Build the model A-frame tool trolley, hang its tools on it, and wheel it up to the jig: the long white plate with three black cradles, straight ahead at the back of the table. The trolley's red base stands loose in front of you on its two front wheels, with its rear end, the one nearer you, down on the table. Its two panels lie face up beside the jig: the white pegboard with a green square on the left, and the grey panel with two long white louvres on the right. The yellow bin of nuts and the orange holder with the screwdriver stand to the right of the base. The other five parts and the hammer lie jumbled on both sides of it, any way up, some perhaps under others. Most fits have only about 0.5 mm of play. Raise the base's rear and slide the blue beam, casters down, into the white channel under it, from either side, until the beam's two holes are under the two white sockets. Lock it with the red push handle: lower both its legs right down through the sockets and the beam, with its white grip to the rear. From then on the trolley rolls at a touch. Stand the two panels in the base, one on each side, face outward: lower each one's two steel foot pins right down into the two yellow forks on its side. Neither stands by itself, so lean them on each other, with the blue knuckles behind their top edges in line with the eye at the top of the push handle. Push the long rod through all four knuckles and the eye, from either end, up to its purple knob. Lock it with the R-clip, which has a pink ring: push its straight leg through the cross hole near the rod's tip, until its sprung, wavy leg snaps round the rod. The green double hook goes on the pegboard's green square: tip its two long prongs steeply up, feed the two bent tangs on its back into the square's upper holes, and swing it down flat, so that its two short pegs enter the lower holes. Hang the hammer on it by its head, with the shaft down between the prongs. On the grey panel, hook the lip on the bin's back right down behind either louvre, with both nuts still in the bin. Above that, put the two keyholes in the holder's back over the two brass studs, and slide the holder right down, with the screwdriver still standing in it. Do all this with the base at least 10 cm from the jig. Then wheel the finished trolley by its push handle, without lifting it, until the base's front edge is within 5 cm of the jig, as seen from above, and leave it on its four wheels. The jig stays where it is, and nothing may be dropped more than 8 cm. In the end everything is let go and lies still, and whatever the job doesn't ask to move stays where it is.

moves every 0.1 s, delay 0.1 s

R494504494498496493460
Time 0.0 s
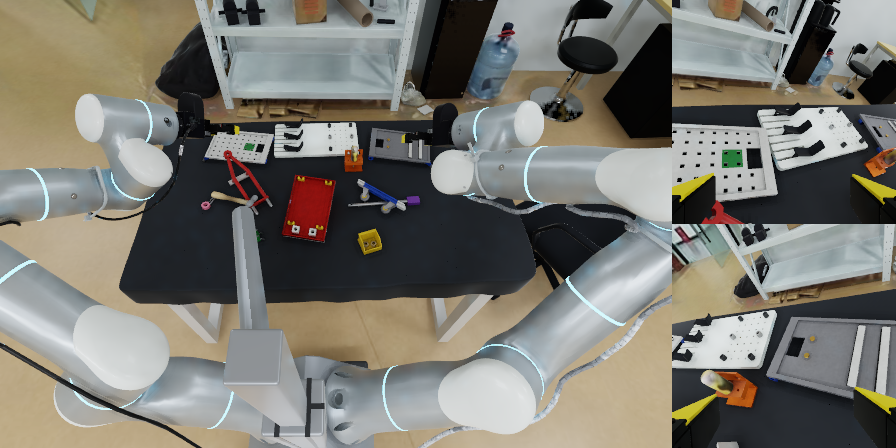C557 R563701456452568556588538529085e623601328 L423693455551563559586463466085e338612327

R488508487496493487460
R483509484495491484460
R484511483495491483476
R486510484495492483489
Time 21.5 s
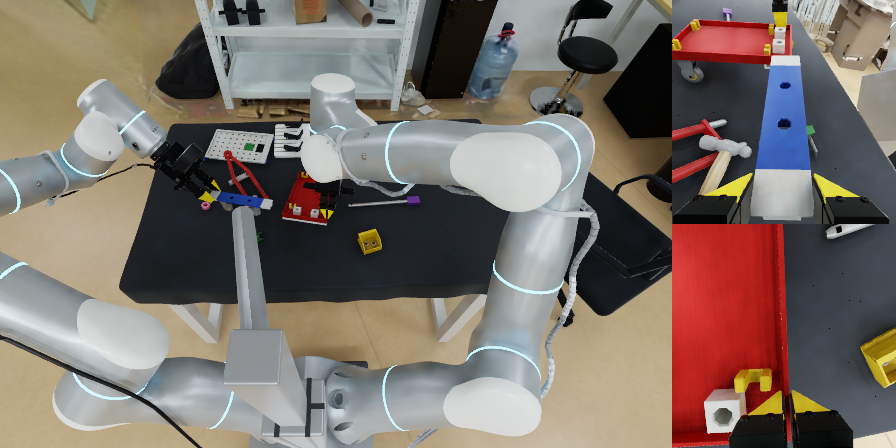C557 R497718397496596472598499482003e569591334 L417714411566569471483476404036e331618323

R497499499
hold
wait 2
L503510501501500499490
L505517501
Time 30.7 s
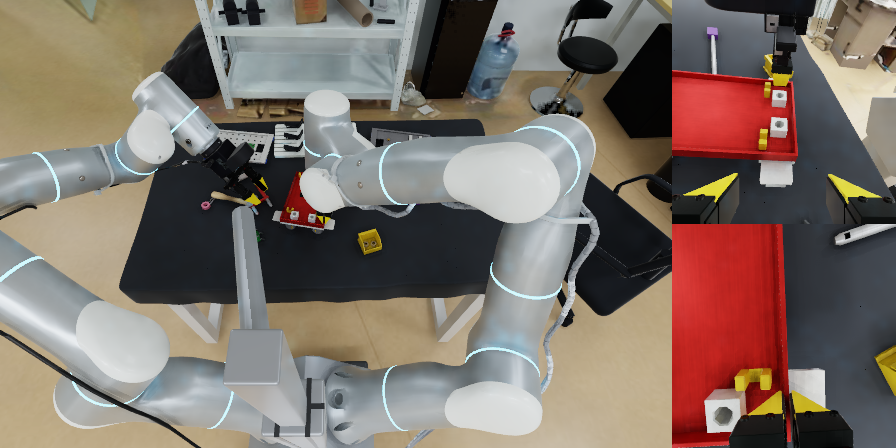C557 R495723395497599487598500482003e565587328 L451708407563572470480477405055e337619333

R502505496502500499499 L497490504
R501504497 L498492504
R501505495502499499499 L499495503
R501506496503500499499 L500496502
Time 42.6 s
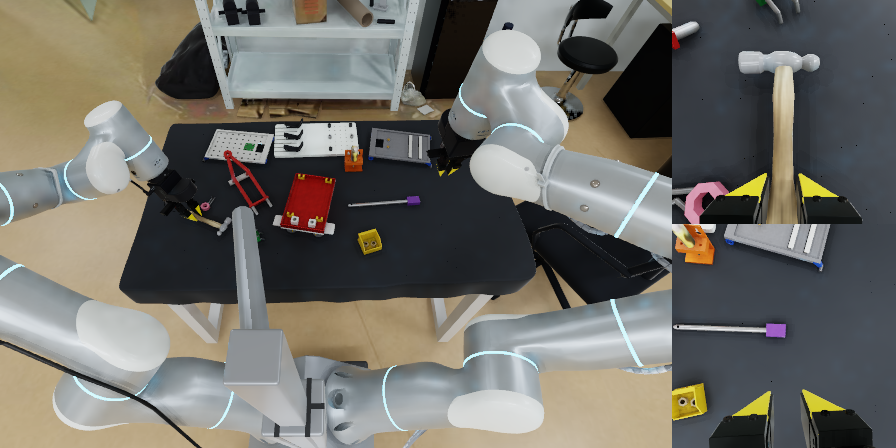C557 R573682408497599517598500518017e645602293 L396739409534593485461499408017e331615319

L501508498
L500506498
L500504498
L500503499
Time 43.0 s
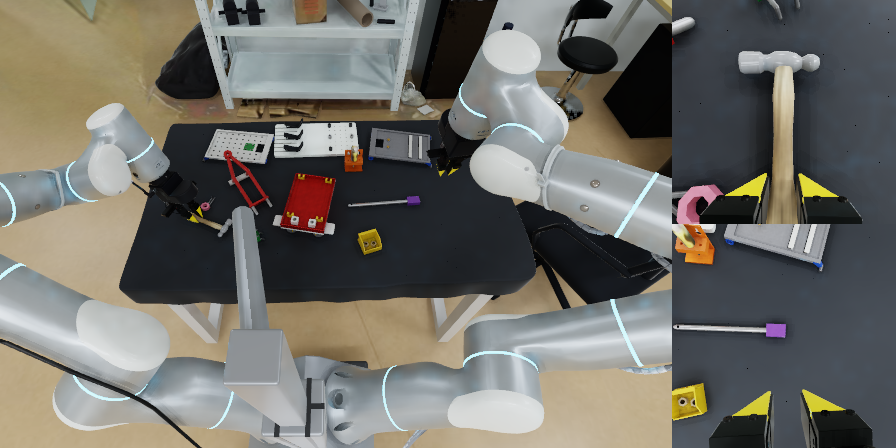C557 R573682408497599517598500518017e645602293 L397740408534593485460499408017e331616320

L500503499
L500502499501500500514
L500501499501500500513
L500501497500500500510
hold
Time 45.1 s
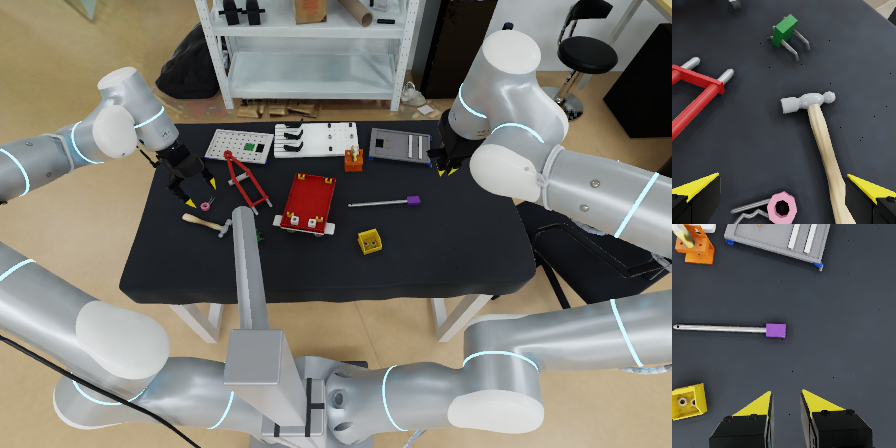C557 R573682408497599517598500518017e645602293 L404726419532592477445498417079e335618329

L533493529500511498500
L525493522501507499500
L525493522501507499500
L527494523499509498500
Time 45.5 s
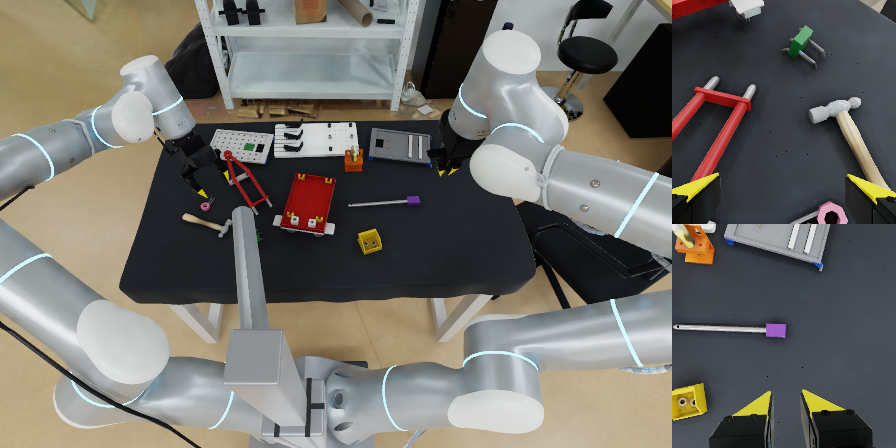C557 R573682408497599517598500518017e645602293 L412724427530591472435498424079e339623339

L532493527500510498500
L526494521501507498500
L522494518500505498500
L518495516500505499500
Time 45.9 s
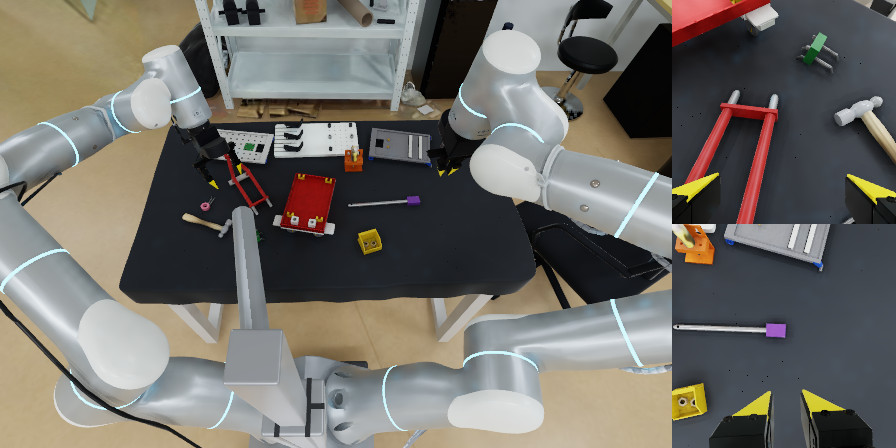C557 R573682408497599517598500518017e645602293 L421723433529590468427499432079e345628348

L518496516500505499500
L517495512500504499500
L514496511501503499500
L511496509501503499500
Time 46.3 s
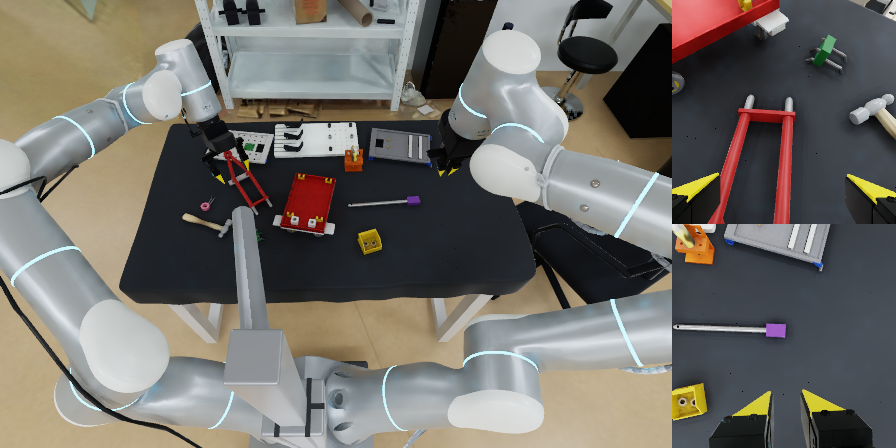C557 R573682408497599517598500518017e645602293 L426722438527590466423499436079e350631354

L509497507
L508497506500502500500
L508497505
L509497506500502499500
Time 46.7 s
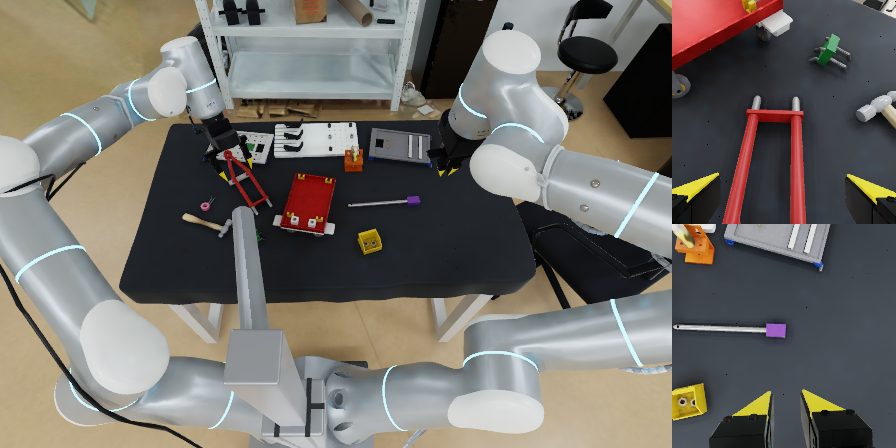C557 R573682408497599517598500518017e645602293 L428722440527590465421499438079e353632356

L508497505
L506498504
L505497503
L504497502
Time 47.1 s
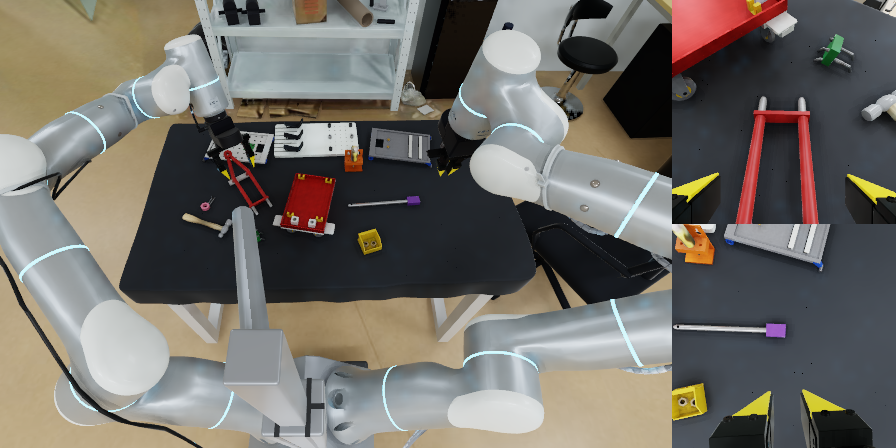C557 R573682408497599517598500518017e645602293 L429722441527590464420499439079e354633358

L504497501
L503498501
L503498501
L503498501
L502499500
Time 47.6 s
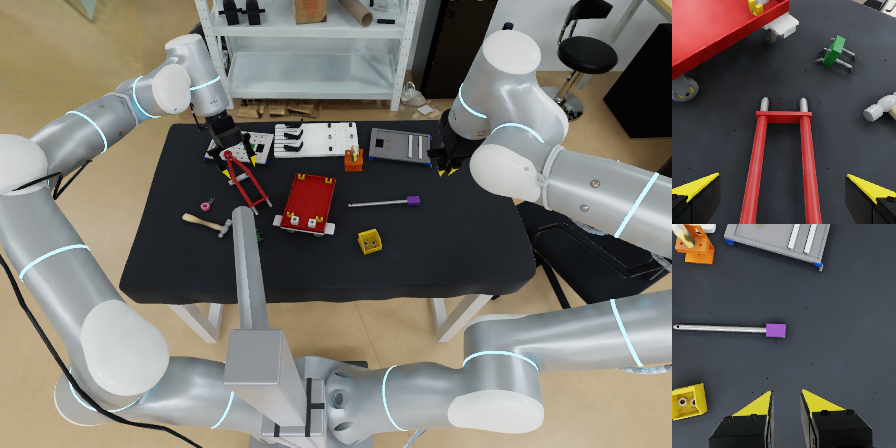C557 R573682408497599517598500518017e645602293 L430721441527590464420500440079e355633358

hold
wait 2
L504513495
L509526489500501500500
L507526486
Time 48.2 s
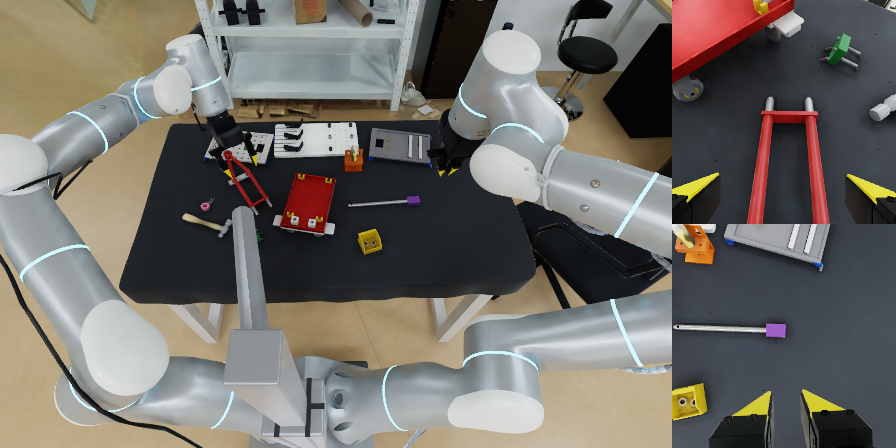C557 R573682408497599517598500518017e645602293 L432723441527590466420501439079e354633358

L505525486
L504523490
L503522490
L503521489
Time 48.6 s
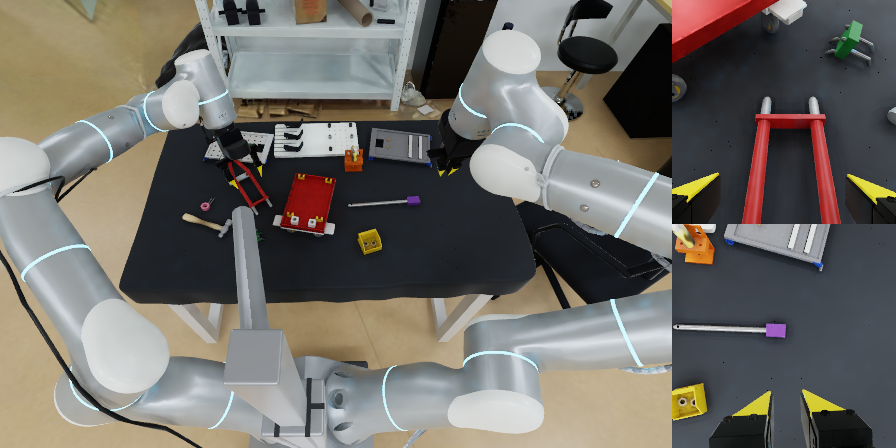C557 R573682408497599517598500518017e645602293 L434731438527590465420501440079e354636358

L502516492
L501512493
L500508496
L498505497
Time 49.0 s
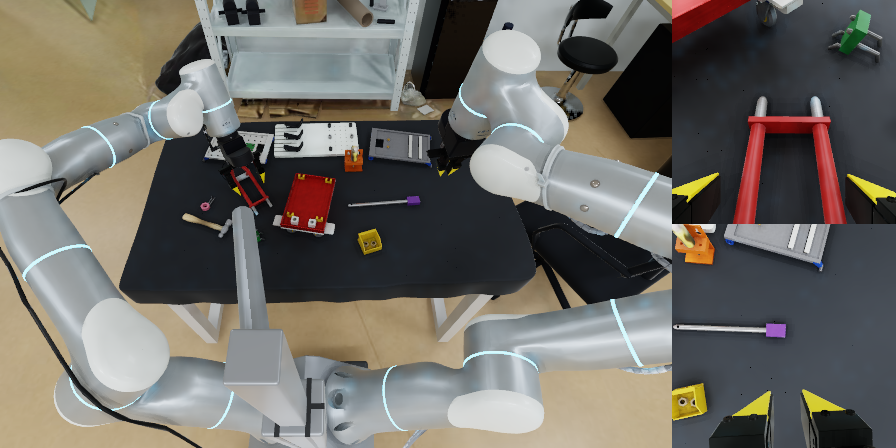C557 R573682408497599517598500518017e645602293 L436736436527590465420501440079e353637359

L498504498500500500460
L498503499500500500460
L498503499499500500460
L497502499499500500460
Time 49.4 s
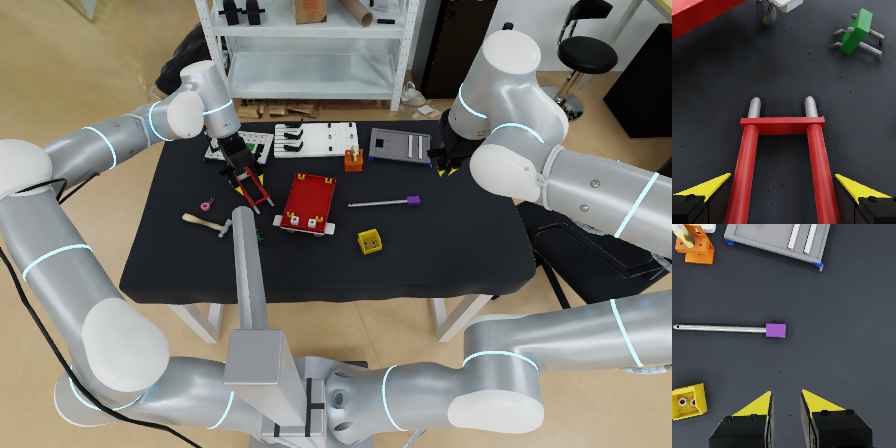C557 R573682408497599517598500518017e645602293 L436736435527590465420501441064e353638359

L498502499500500500460
L498502499500500500460
L498487499
L498472499
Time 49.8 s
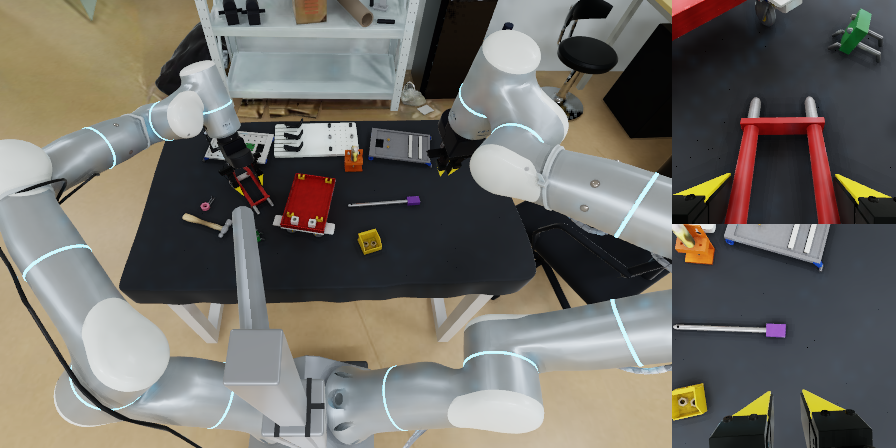C557 R573682408497599517598500518017e645602293 L436736435527589464420500441064e353637358

L499461502
L501456504
L501470505
L501486505
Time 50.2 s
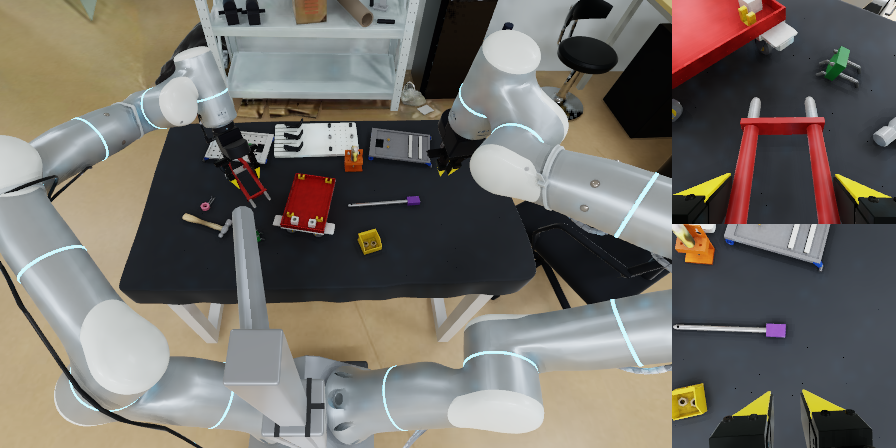C557 R573682408497599517598500518017e645602293 L435724434527589463419500441064e353632356

L500496502
hold
hold
L500480500499493505490
L500461500497487510490
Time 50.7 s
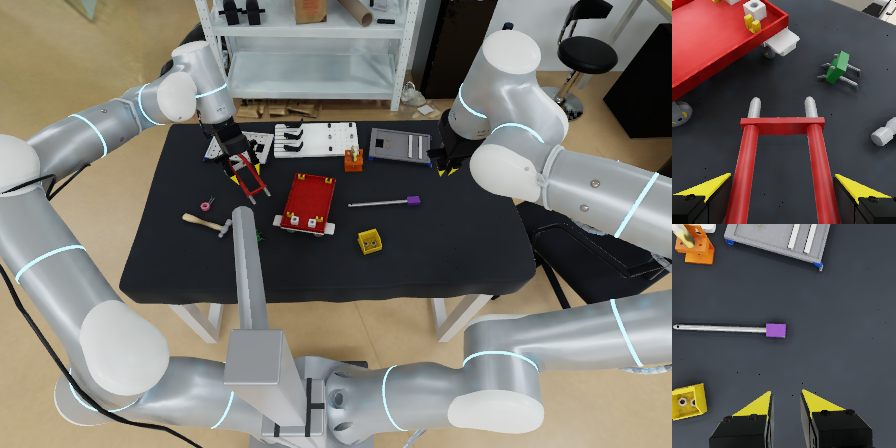C557 R573682408497599517598500518017e645602293 L435722434526589464421498439064e354630356

L503451502499486511490
L506453503500486511490
L507464498499486512490
L509471496498486512490
